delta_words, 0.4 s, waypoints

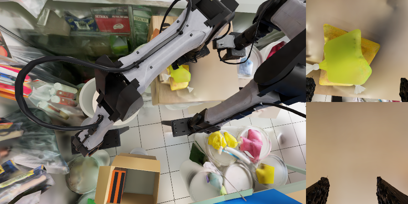R 381 488 323, -6 99 8, 0 -8 100, 53. L 164 434 252, 14 98 16, 90 -20 39, 93. Camera 564, 7 98 16, 100 -7 0

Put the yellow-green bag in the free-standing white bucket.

R right 1 up 9 tipaway 2 ccw 1 tipright 1 close 1 L left 4 down 18 near 6 tipnear 2 tipleft 3 open 1
